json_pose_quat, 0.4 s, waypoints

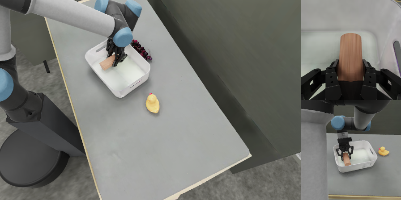R 395 229 31, -46 -34 -82, -59 81 -1, 42. Camera 545 -424 858, 3 45 -89, 100 -6 0
{"arm": {"position": [0.395, 0.229, 0.031], "rotation": [0.282, 0.295, -0.908, 0.096], "gripper": 0.042}}

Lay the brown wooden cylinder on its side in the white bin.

{"arm": {"position": [0.392, 0.228, 0.028], "rotation": [0.284, 0.295, -0.907, 0.096], "gripper": 0.002}}
